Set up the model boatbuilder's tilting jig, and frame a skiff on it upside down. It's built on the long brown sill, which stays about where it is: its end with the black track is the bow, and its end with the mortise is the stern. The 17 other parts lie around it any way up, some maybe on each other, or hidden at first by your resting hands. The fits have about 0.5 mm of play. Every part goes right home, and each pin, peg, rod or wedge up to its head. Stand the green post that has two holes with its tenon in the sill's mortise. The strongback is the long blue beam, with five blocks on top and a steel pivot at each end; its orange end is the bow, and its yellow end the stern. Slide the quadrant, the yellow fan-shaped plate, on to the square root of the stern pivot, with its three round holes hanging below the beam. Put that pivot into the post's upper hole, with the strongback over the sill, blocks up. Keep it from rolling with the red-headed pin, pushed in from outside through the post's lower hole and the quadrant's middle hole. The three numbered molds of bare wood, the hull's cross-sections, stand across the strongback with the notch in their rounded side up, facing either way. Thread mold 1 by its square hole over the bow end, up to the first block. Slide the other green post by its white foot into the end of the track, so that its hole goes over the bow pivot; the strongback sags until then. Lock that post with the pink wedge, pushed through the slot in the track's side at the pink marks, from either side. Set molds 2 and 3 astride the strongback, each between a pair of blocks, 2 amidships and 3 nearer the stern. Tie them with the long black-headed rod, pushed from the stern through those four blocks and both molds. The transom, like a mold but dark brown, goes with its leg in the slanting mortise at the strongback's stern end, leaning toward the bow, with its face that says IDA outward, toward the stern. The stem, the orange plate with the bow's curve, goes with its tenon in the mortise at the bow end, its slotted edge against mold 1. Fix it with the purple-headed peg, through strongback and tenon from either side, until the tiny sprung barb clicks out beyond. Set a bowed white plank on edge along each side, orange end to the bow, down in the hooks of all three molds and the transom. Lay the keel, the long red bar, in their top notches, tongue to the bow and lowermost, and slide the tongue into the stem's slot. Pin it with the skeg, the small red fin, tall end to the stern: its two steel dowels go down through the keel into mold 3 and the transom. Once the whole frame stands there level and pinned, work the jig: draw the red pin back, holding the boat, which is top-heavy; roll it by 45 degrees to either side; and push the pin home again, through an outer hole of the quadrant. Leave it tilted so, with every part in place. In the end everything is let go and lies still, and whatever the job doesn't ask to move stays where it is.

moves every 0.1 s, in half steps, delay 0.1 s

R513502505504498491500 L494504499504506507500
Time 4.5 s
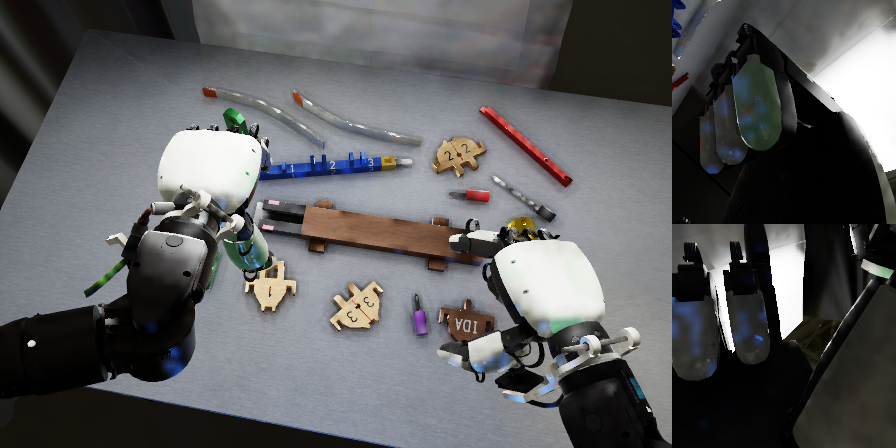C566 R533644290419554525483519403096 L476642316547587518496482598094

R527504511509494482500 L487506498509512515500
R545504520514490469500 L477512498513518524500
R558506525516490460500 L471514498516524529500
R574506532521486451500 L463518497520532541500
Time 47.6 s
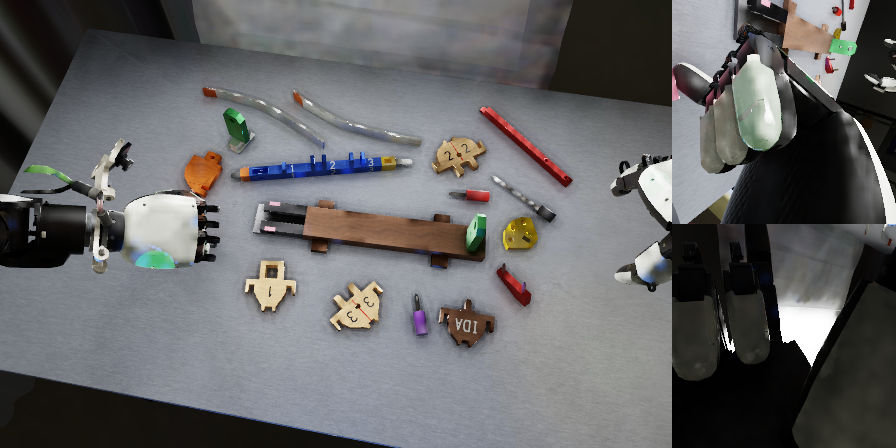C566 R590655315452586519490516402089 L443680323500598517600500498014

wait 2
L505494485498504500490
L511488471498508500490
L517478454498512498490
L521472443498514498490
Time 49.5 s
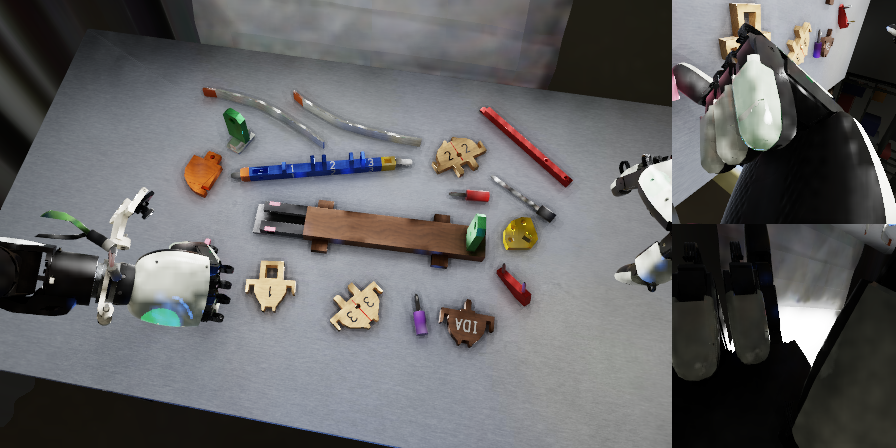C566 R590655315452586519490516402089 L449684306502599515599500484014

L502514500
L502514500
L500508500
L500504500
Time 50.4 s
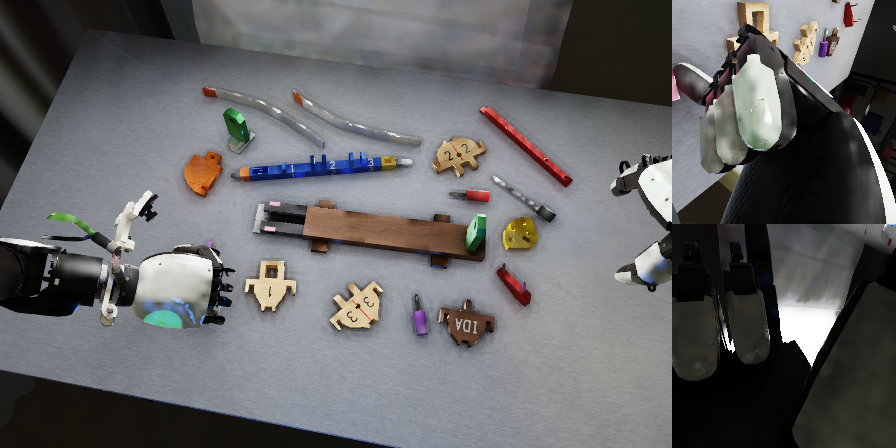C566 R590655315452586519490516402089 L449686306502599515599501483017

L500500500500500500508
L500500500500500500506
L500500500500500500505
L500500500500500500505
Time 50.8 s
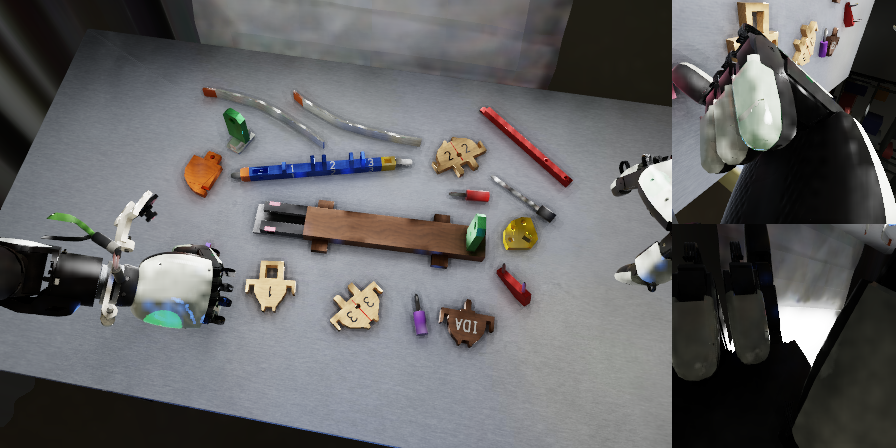C566 R590655315451585519491516402089 L449686306502599515599501483021

L500500500500500500505
L500500500500500500505
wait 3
R495504503502494500500 L502482498
R489508508502490498500 L502464498
R490512510501484494500 L500452500500500498512
R486516513501482494500 L497448505502500498512
R487520517502476491495 L499458504502500500528
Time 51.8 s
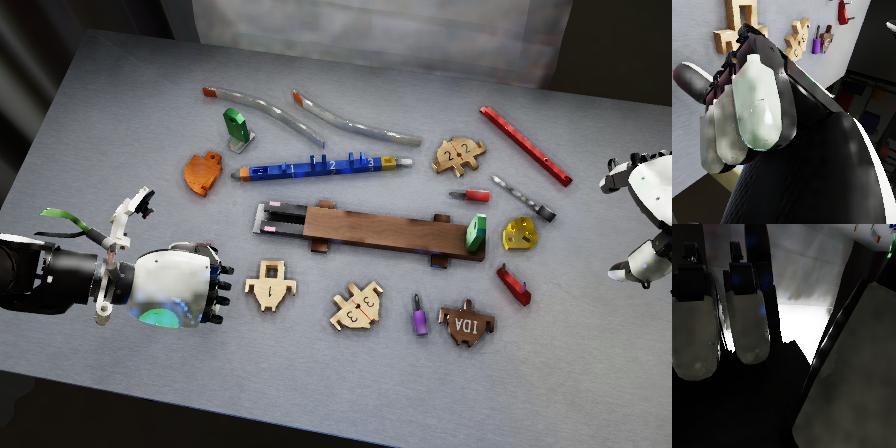C566 R587656317451586516500518402089 L449679305502599514599500483026

R484522520502472491495 L500468502502500500525
R482524522504466487493 L500480502502500500535
R478524525502464489494 L498488500500500500527
R477526527502462489491 L498492500500500500532
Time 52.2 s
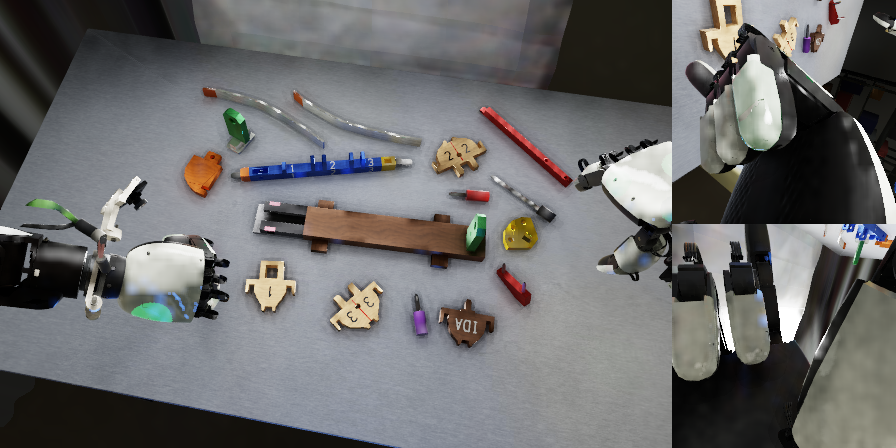C566 R582661321452588504524517404084 L449675305502599515599500483058

R479526529504462487493 L500494500500500500524
R475528527502458487490 L502496500500500500526
R471528528500456488492 L502498502500500500519
R471530528497454484491 L502498502500500500518
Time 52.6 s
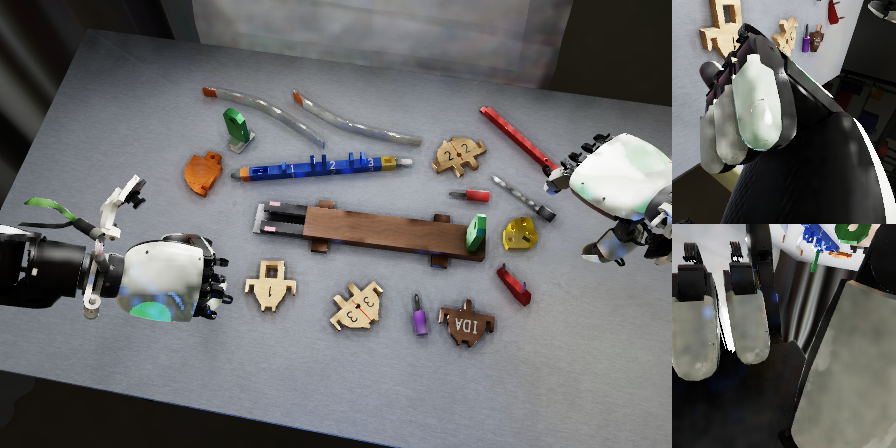C566 R577666325460591490551514415073 L449675305502599514599500483081

R471532528495454485494 L500496502502500500513
R474534524494456483500 L500498502500500502510
R475536519493460483500 L500500500500500502507
R482542510493472487500 L500498502502500500505
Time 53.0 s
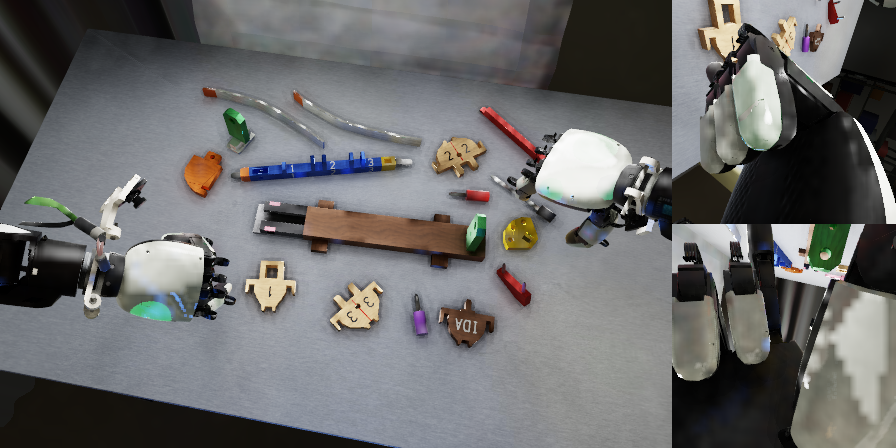C566 R572672328473593477572504431069 L449675305502599515599501483088

R487548505496482491500 L500500498500500500505
R491546498497492496500
R497542495
R497524495
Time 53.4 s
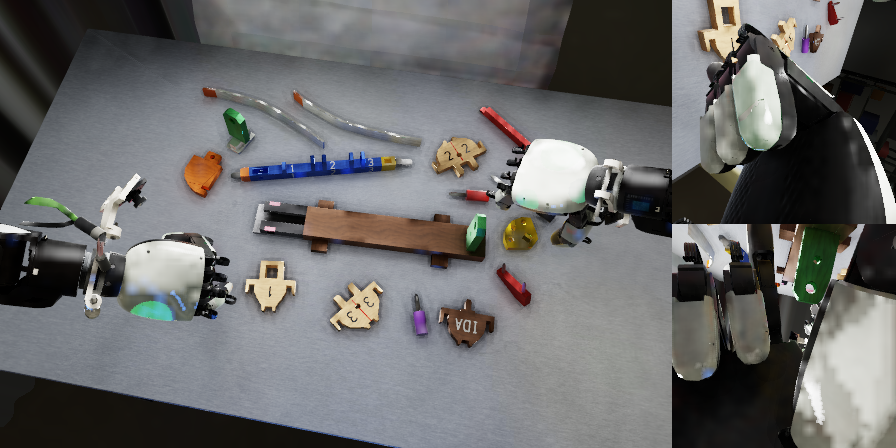C566 R570680328478594473578500437069 L449675306502599515599501483088

R500510498
R502504500
R504504499
R502504498
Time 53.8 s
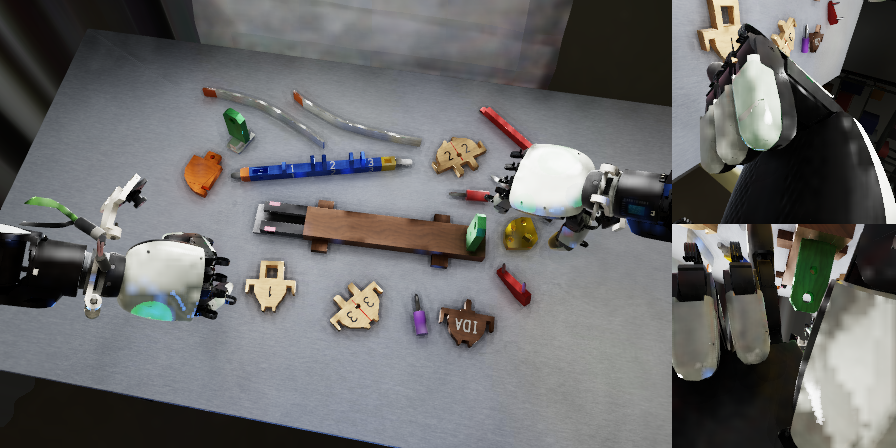C566 R570680328478594474577500436069 L449675305502599515599501483088

hold
hold
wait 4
R496508499
R491518498500498502500
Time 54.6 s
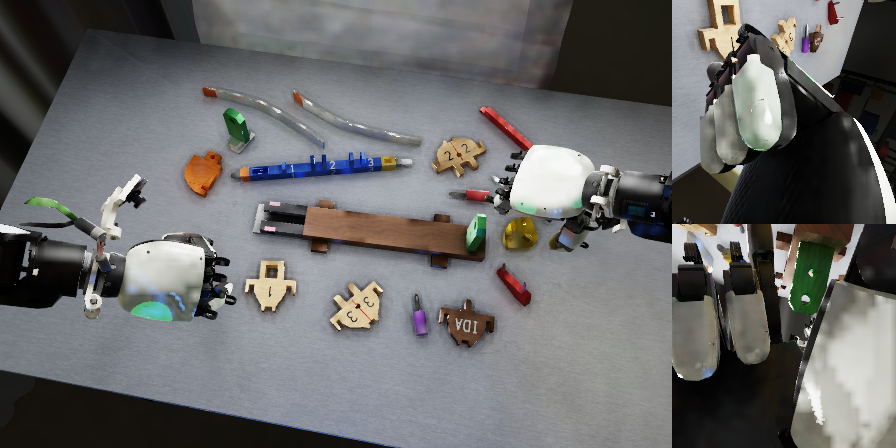C566 R570681328478594474577501437069 L449675305502599515599501483088

R491524496
R495522495
R500516498
R500512500
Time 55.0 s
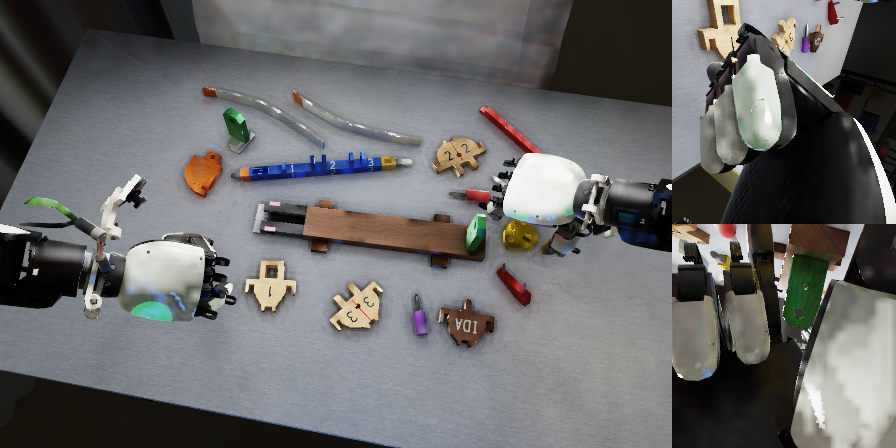C566 R569685327477594473578501437069 L449675305502599515599501483088

R500508500
R500506498
hold
hold
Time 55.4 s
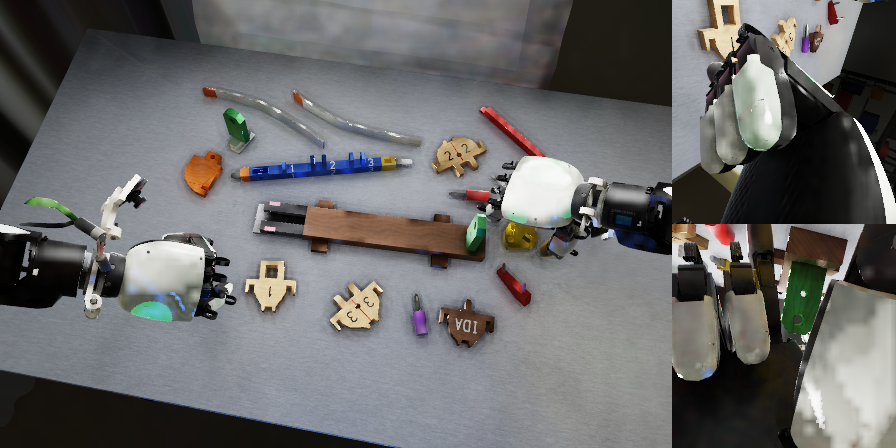C566 R569686327477594473578501437069 L449675305502599515599501483088

hold
hold
R500502500500500498460
R500502500500500498460
R498500500500500500460
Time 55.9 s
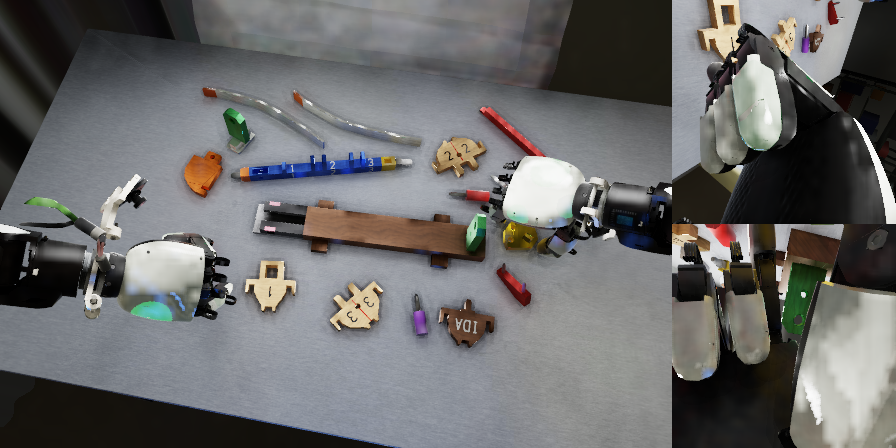C566 R569686327478594473577501437045 L449675305502599515599501483088

R496500501500500500460
R498500500500500500460
R498498500500500500460
R498494500
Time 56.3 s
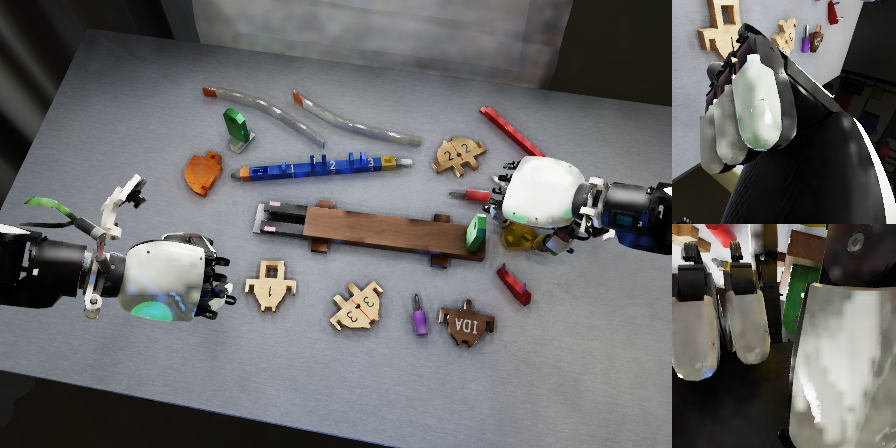C566 R569686327478594473577500437045 L449675305502599515599501483088

R500490502
R502484502
R503476504
R505468505
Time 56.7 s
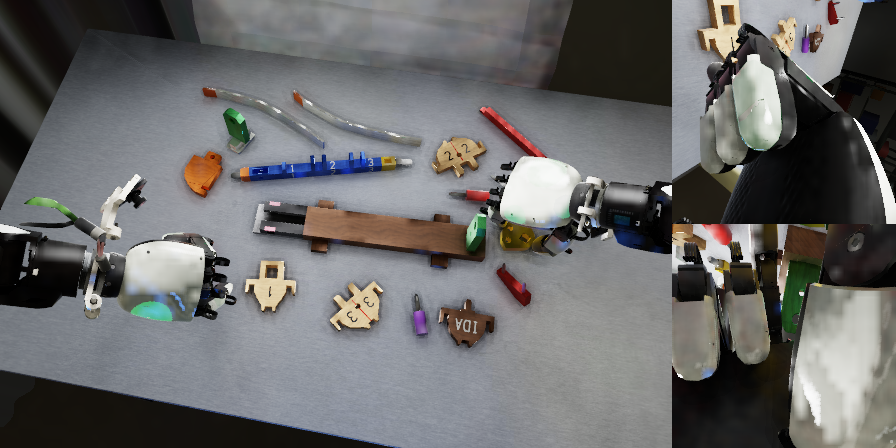C566 R568685327478594472578500438045 L449675305502599515599501483088

R507466507
R509472506
R507480505
R507488503
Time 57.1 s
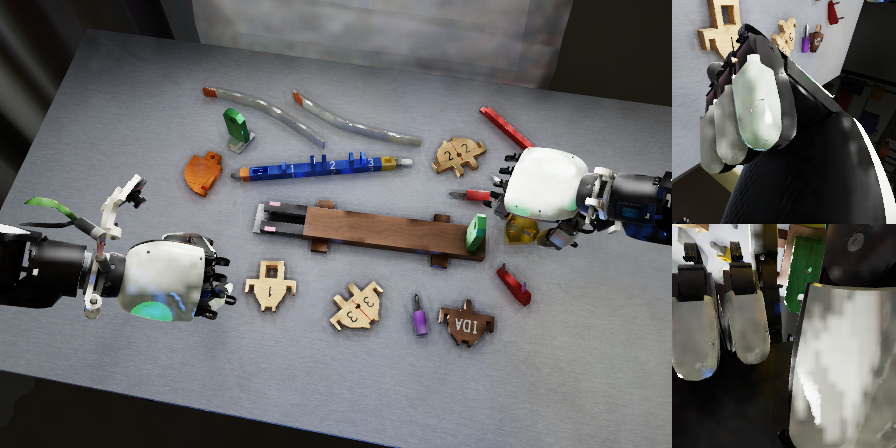C566 R569680327478594473578500438045 L449675305502599515599501483089

R505492503
R505494503
R505496503
R505496503
R505496503
R504496501
R504498501
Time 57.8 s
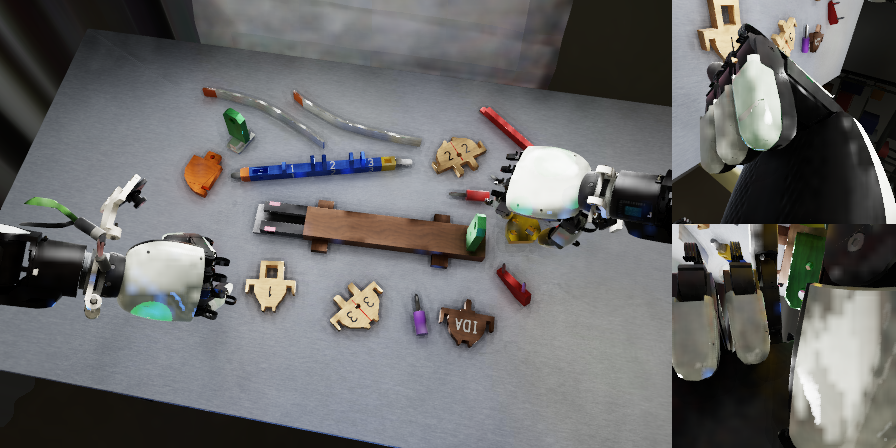C566 R569680327478594473578500437045 L449675305502599515599501483089

hold
hold
hold
L510500510501490496500
L522500520500480492500
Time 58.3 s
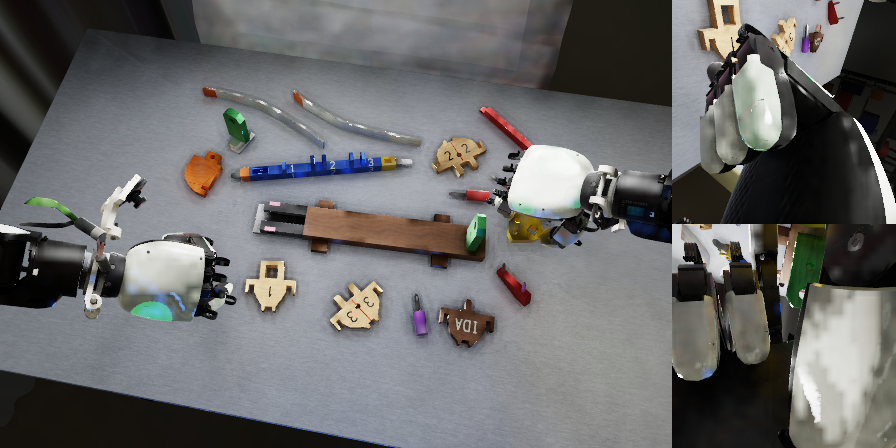C566 R569679327478594473578500437045 L450674307502599516599499488089

L536502529500468488495
L546502538501462485495
L560502547500452480489
L568502554499442476490
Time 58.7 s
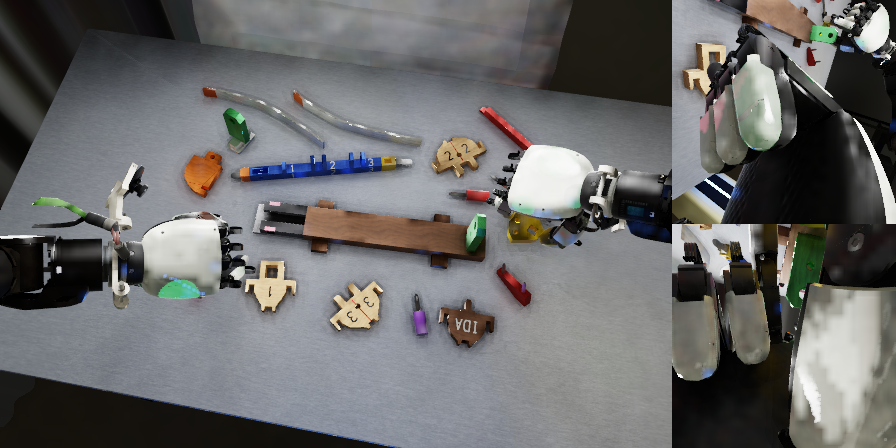C566 R569679327478594473578500437045 L456674315507598519599491513085

L572502553495442475485
L575504548491446473489
L575500546489452476486
L572500543487454476491
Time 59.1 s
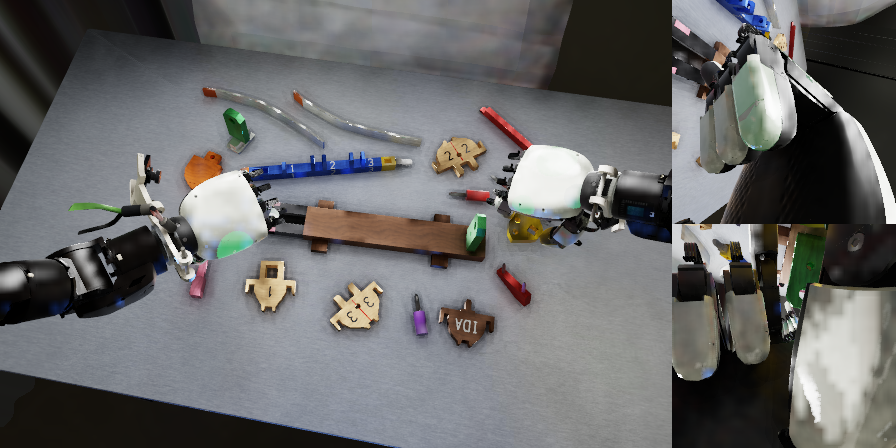C566 R569679327478594473578500437045 L468673329514597522580476555067

L567498540487458476488
L567498538485462476491
L565498538485464478488
L564496542485464478491
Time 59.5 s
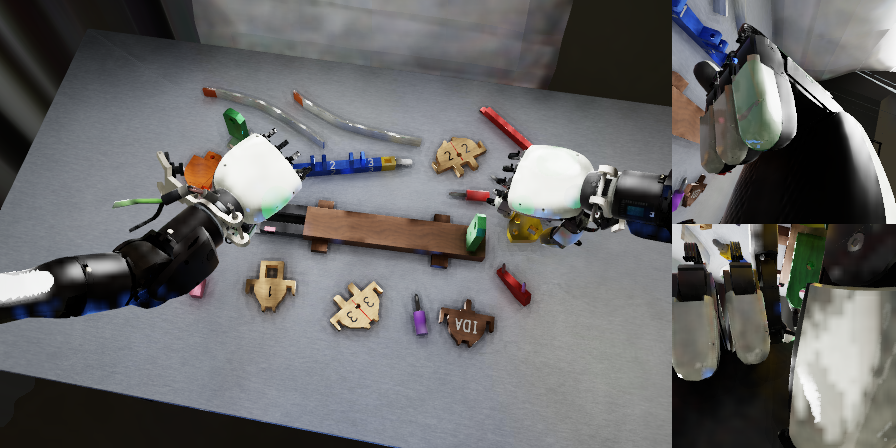C566 R569679327478594473578500437045 L476672337520596520560472575055

L561496541485464478488
L563494540484464479492
L561496541482464479490
L564494544480462480493
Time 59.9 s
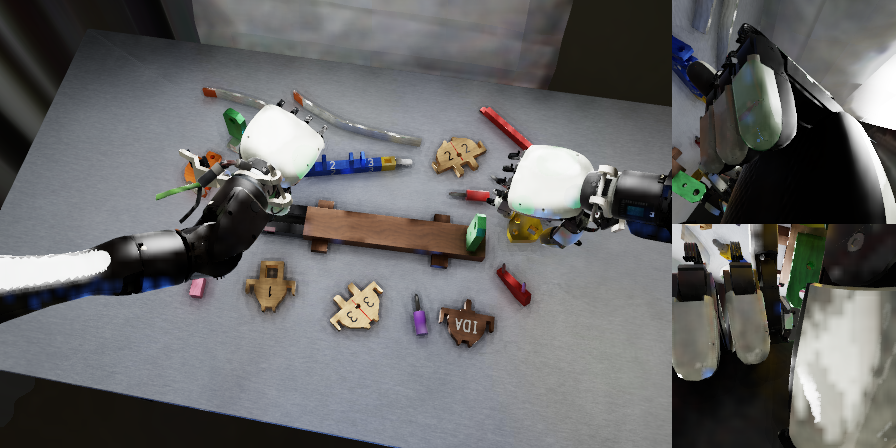C566 R569679327478594473578500437045 L485672345526595515535476591043

L559498541478460484495
L561500539476458484500
L557508531475460487500
L552512526475464489500
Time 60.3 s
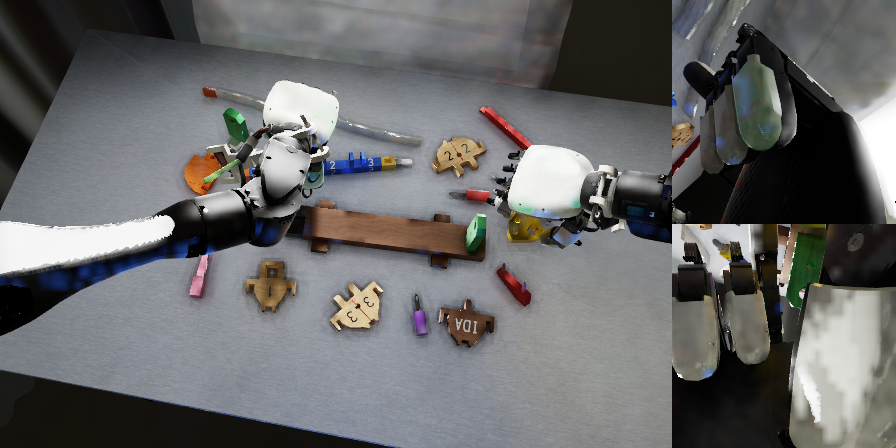C566 R569679327478594473578500437045 L492673353530595507505491599039

L542526518482474491500
L533536512489482494500
L523538504495492497500
L516538501
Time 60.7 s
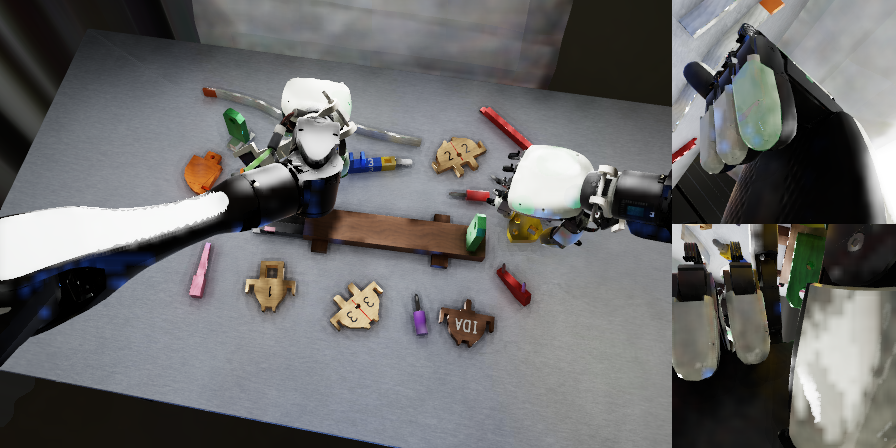C566 R569679327478594473578500437045 L498679356534594504491500600039

L508524498
L504510499
L504502499
L504502499
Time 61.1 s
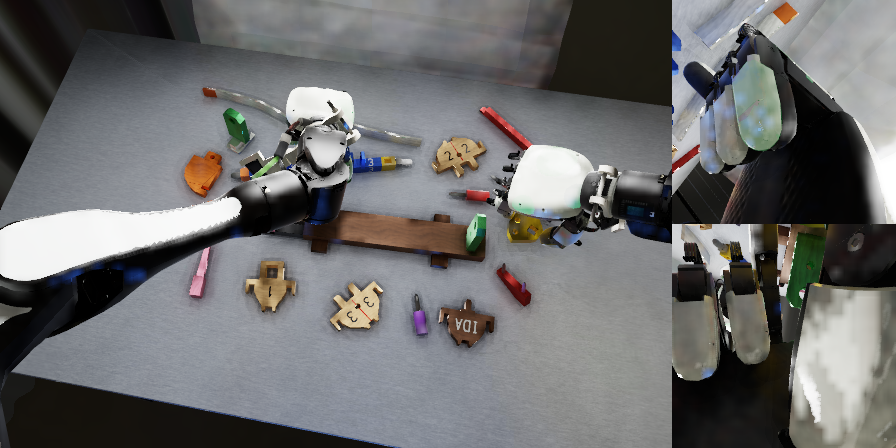C566 R569679327478594473578500437045 L498681355534594504491500600039

L504502499
L504502499
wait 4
L502508500
L504518499
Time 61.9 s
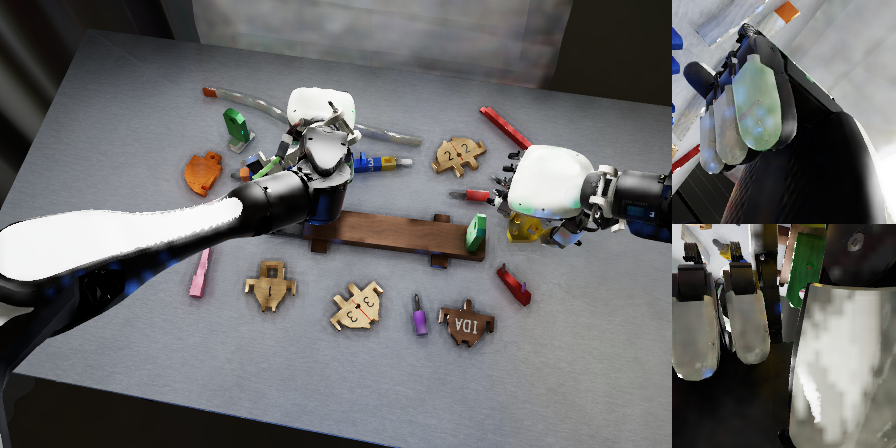C566 R569679327478594473578500437045 L499682356534594504491499600039

L504522499
L504522499
L504518499
L502514500
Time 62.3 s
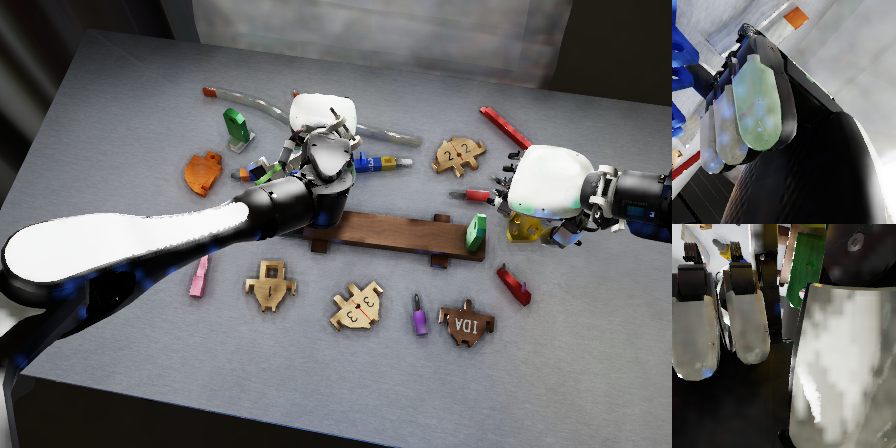C566 R569679327478594473578500437045 L499686356534594504491499600039

L502510500
L502508498
L502508498
L499508496
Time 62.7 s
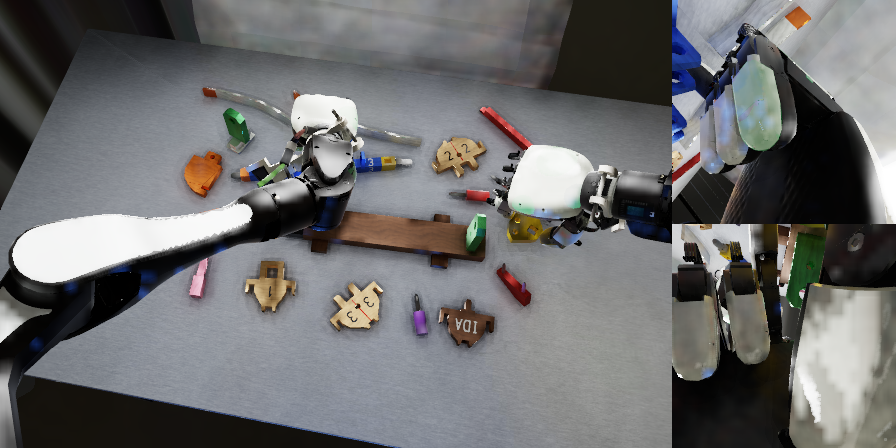C566 R569679327478594473578500437045 L499686356534594504491499600039

L499508496
L499508496
L499508496
L499508496
L499508496
L499508496
L499508496
L499508496
L499506496
L499506496
L499508496
L497504496
L494502499
L496502499498500502463
L496502499498500502463
L494500501500498502478
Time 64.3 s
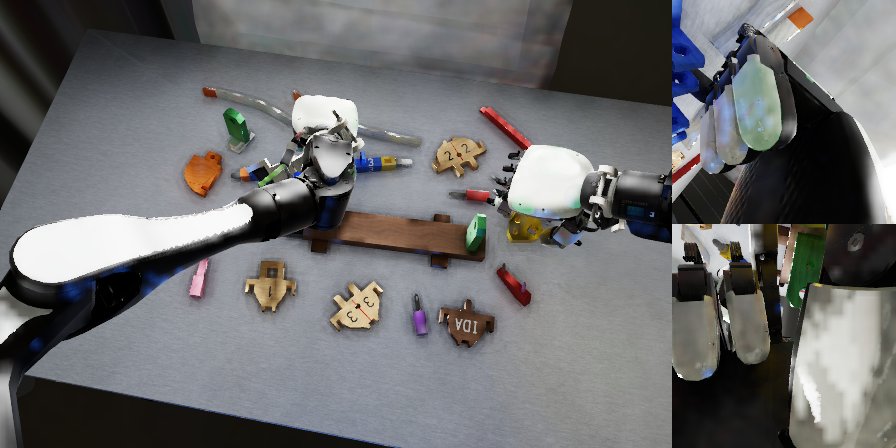C566 R569679327478594473578500437045 L499687356534594503491500600014

L496498503500498500489
L496498503500498500489
L496498503500498500489
L496494501
L498492500
L498484500
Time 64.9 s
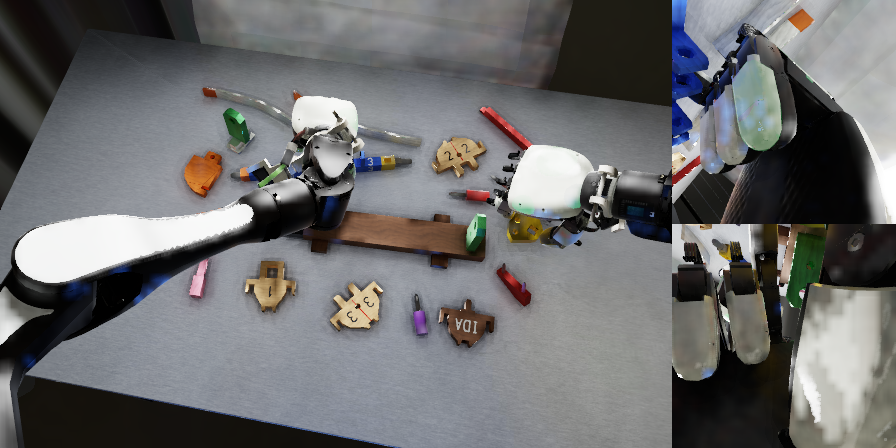C566 R569679327478594473578500437045 L499687355534594503491500600014

L500474500
L501466504
L500460508
L500466508
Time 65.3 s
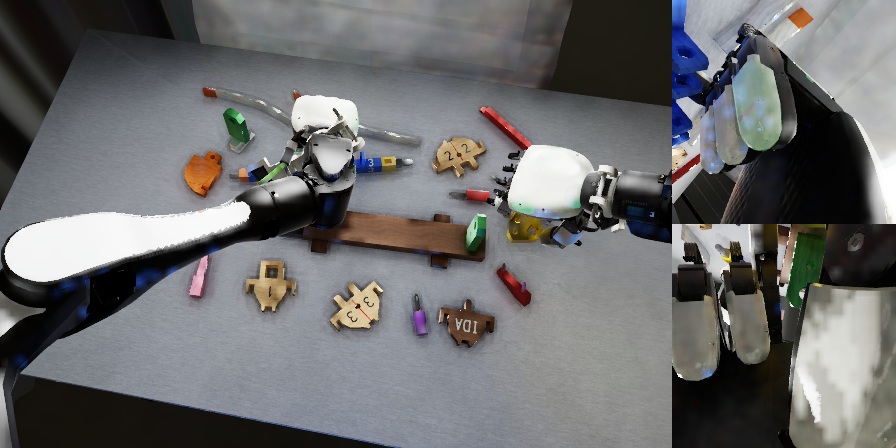C566 R569679327478594473578500437045 L500683354533594502491501600014

L499474506
L499482506
L499486506
L499490506
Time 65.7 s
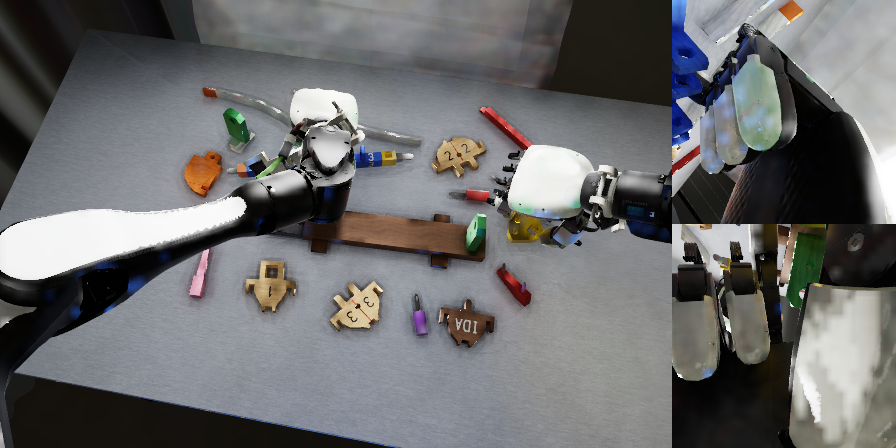C566 R569679327478594473578500437045 L499681355534594502491501600014

L499490504
L501490504
L501490506
L501492506
L500494502
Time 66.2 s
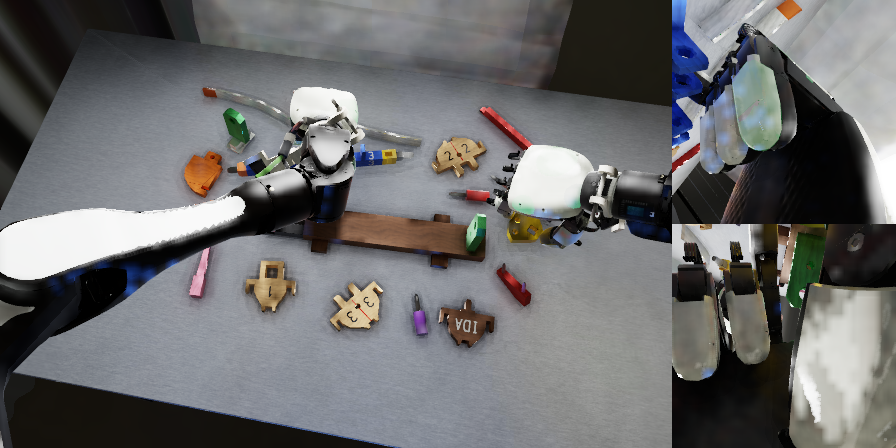C566 R569679327478594473578500437045 L499680355534594503491500600014

hold
hold
hold
hold
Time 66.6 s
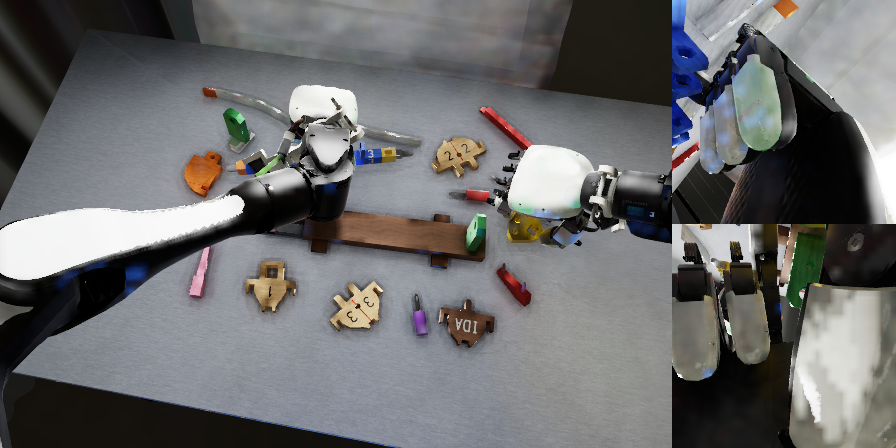C566 R569679327478594473578500437045 L499680355534594503491500600014

hold
R500496500497510505490 L508488490500504500490
R500494498496520509490 L516474480500508500490
R500490498493532514490 L530454465499512496490
R501488494489540518490 L536442454499514496490
R501484496488552521490 L543426442501516494490
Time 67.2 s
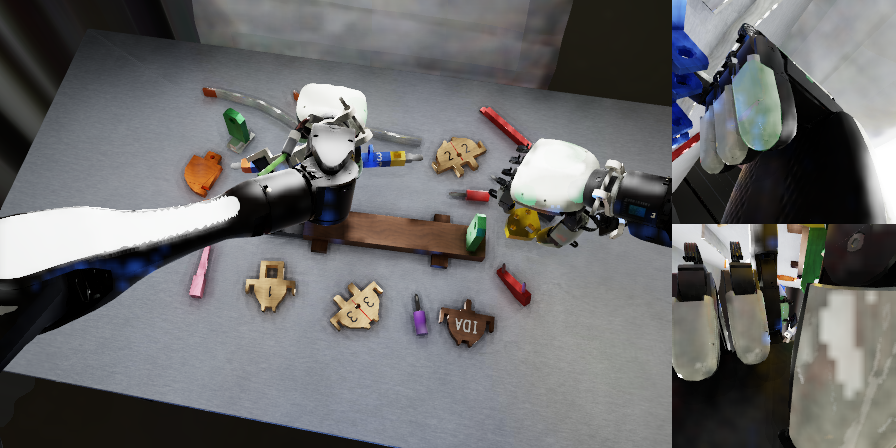C566 R568677328464590475563504423045 L504673349534594500498500600014

R501482494485560526490 L548416433502518491490
R499476494483564528490 L546418434504518491490
R498474492479564529490 L540428437505518493490
R498474490475564527490 L530442447503514495490
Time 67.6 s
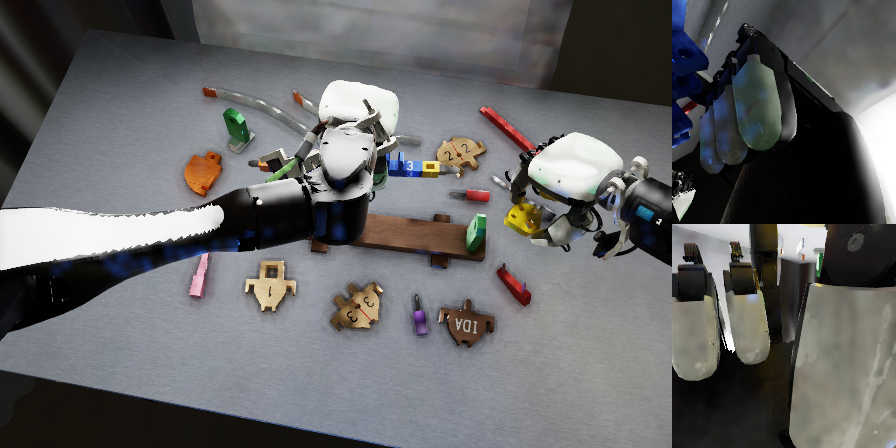C566 R568673327439578487524502403045 L513657337538592498510498599014

R498474490475562527490 L525448454503512493490
R496470493473560530490 L520460465503510493490
R494466491468560535490 L515470474503508495490
R496466493466556533490 L507486486
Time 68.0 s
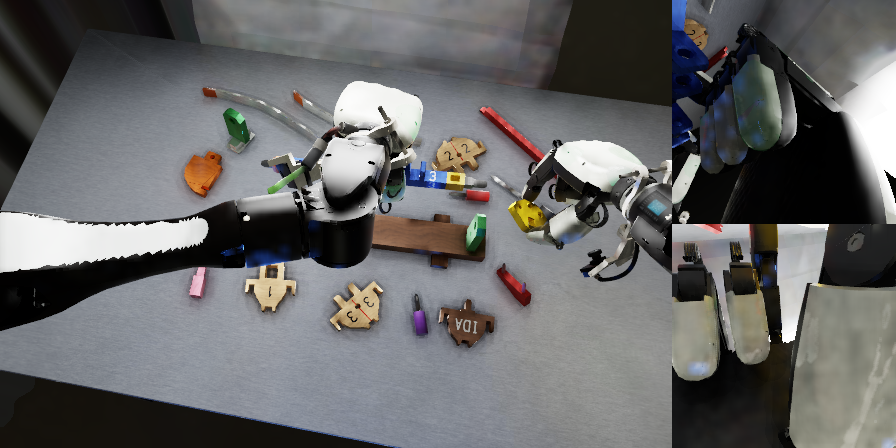C566 R567668326421562503482482403045 L517649331542591498517495599014

R500466492466554531490 L503496493
R500464492460550535490
R500462492459548539490
R493458495458548545490
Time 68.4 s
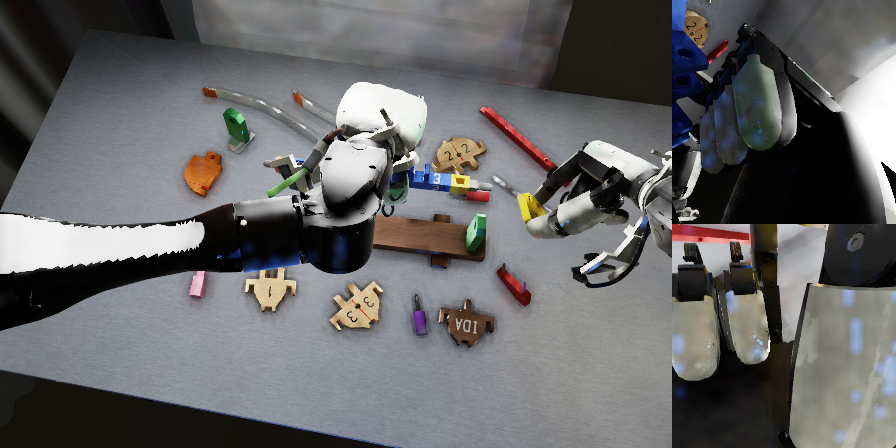C566 R567661324412544519459451423045 L517648330542591498517495598014

R495460495458542543490
R493462495456538546490
R489462498454536546490
R482466500456534546490
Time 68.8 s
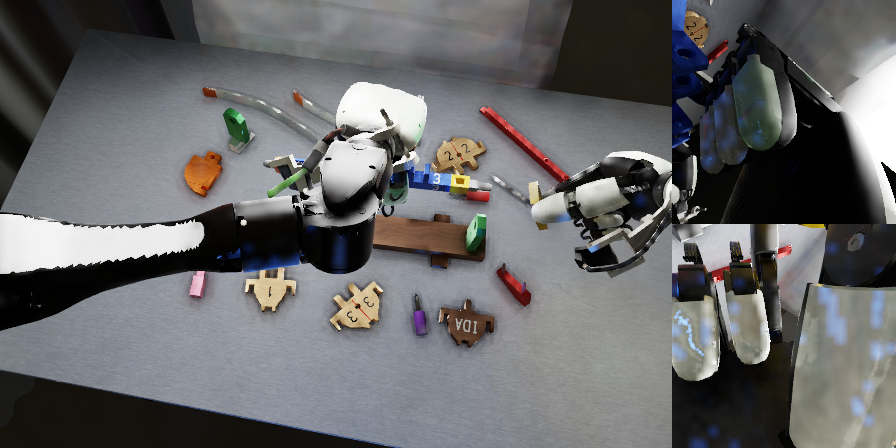C566 R565653323409522535464416460045 L517648330542591498517495598014

R478470502458530543490
R476478501461524538490
R472482504464522536490
R468490504471516528490
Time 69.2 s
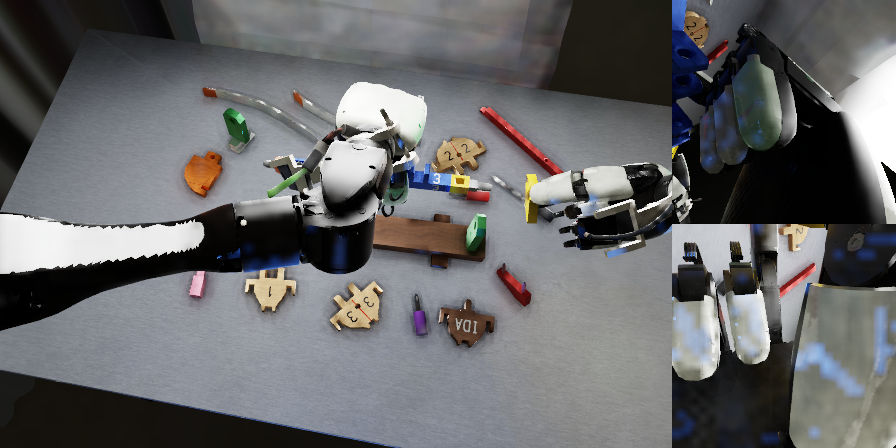C566 R561648323412509547482403486045 L517648330542591498517495598014

R466498503478510521490
R462502506488504511490
R462502506
R476502503
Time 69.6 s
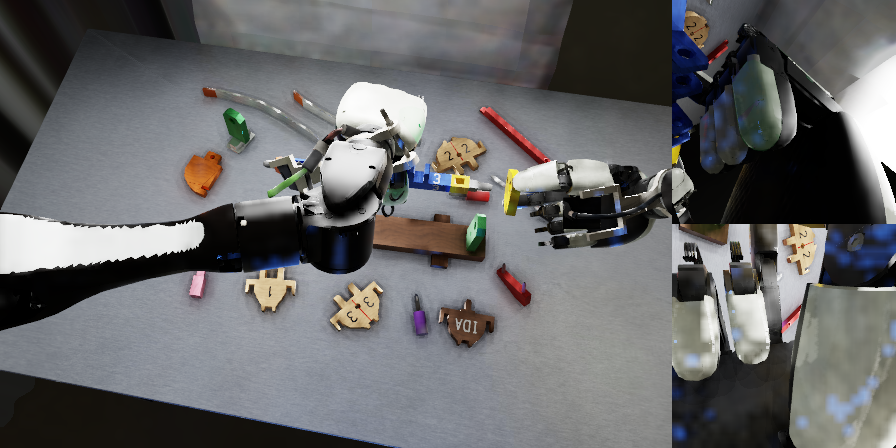C566 R554649324414507550491400497045 L517648330542591498517495598014

R488500500
R496498501
hold
hold
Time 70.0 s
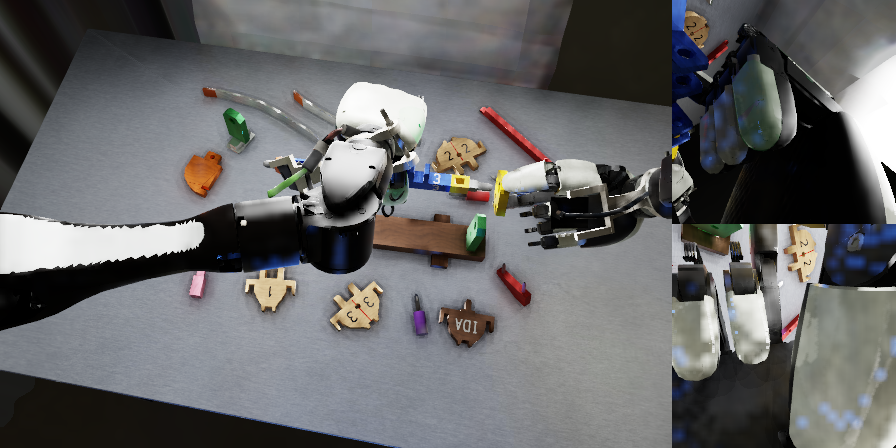C566 R553649324413506549491400497045 L517648330542591498517495598014

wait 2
R500502498502502500490
R497506496
R497506496
R499504496
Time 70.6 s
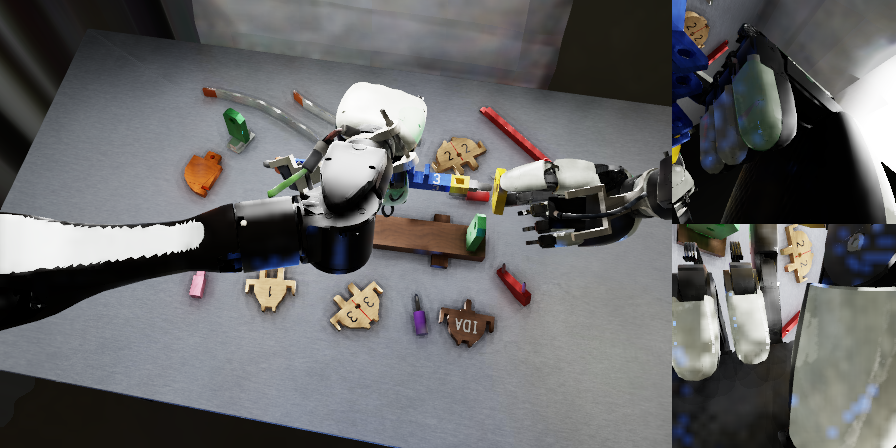C566 R552649324414506550491401495045 L517648330542591498517495598014

hold
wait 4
R498504498
R496504499
R494502499
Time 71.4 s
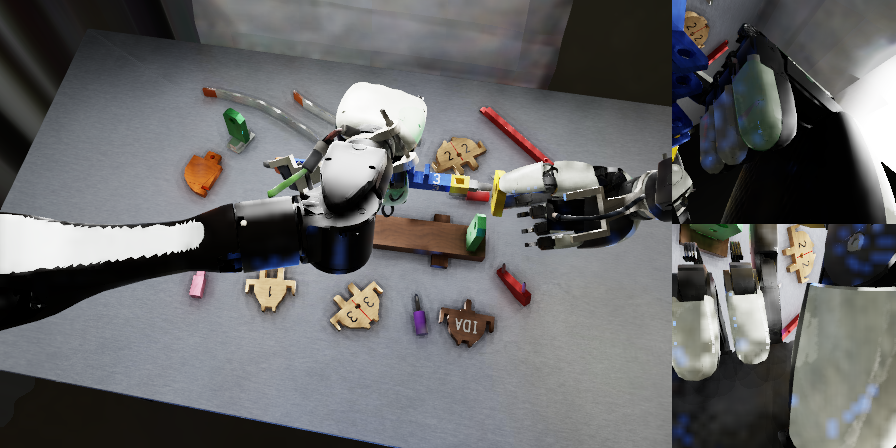C566 R552649324414506550491401496045 L517648330542591498517495598014

R492500502
R492500502
R492500502
R492500502
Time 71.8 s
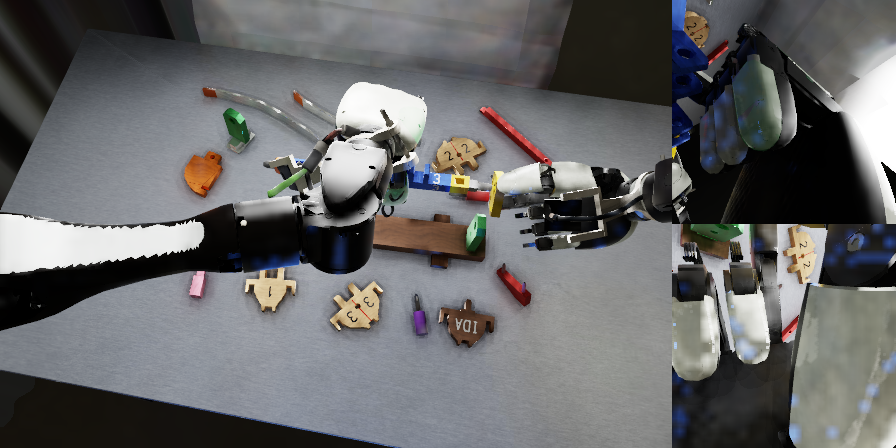C566 R551649324414506551490401496045 L517648330542591498517495598014

R490500502
R484500503
R476500505
R480498502
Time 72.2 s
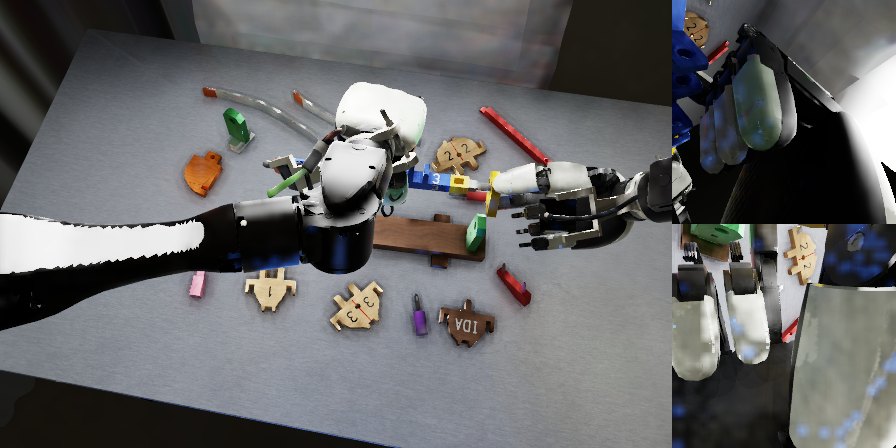C566 R550650324414507551490401496045 L516649330541591498517495598014

R486498501
R492498500
R496498501
R496498501
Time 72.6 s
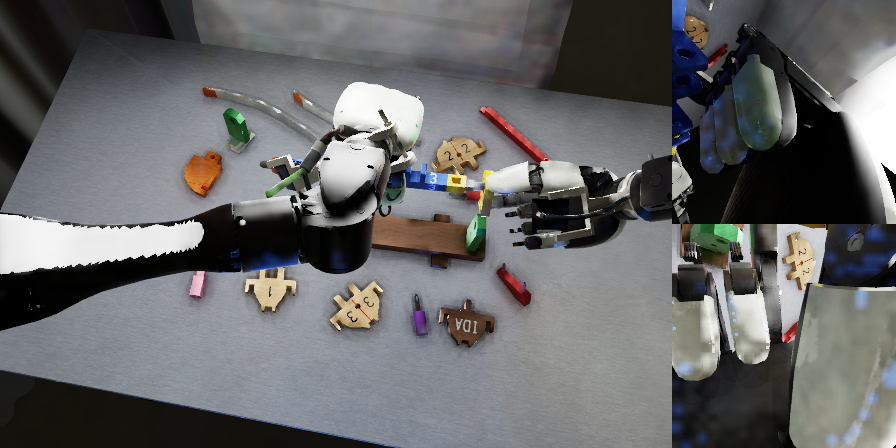C566 R548650325414506551490401496045 L516649330541591498517495598014

R496498501
hold
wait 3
R494500501
R490502502
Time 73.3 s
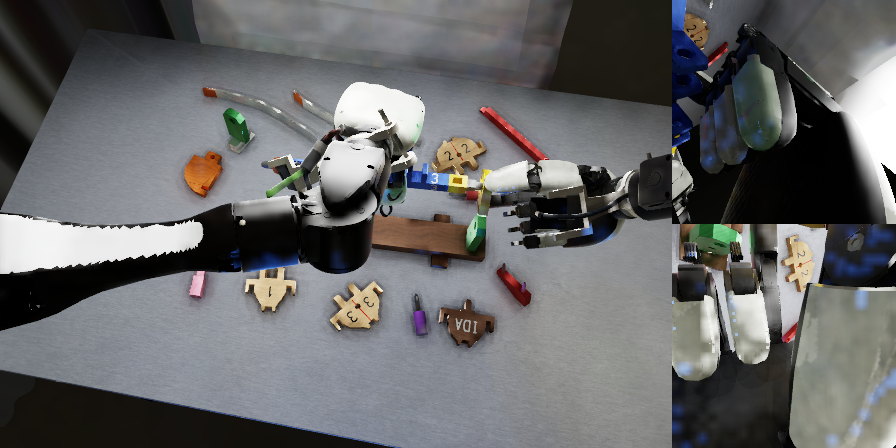C566 R547649325414506551490401496045 L517649330541591498517495598014

R486502501
R484502501
R484502499502500498490
R484502501
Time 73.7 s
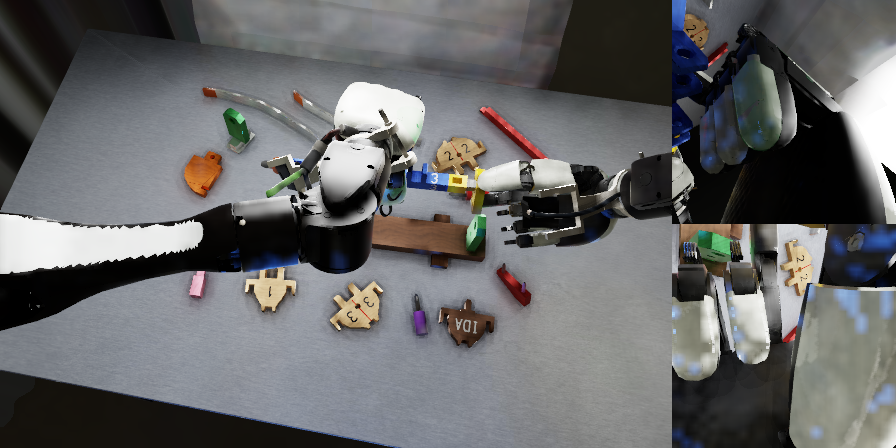C566 R545650325414506551490401496045 L516649330541591498516495598014

R485502499
R485502499
R489502498
R493502497
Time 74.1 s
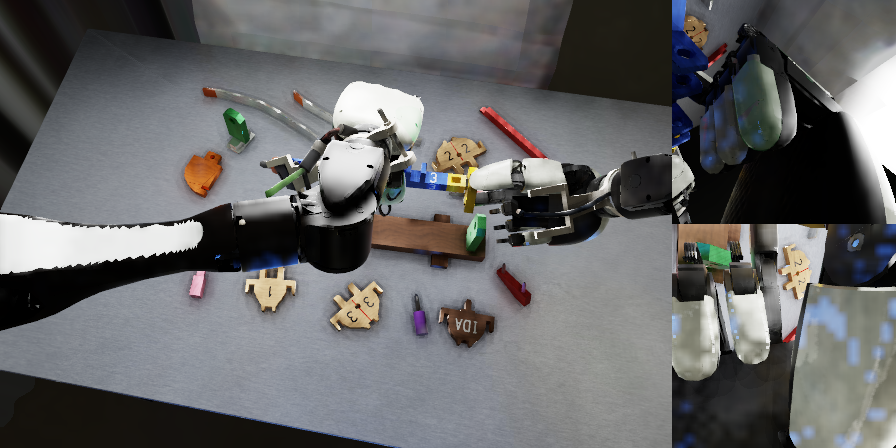C566 R543650326415506552489401495045 L516649330541591498516495599014

R493502497
R495502497
R495502497
R495502497
R495502497
R496500499
R496500499
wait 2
R500500498498498500490
R502500498496498503490
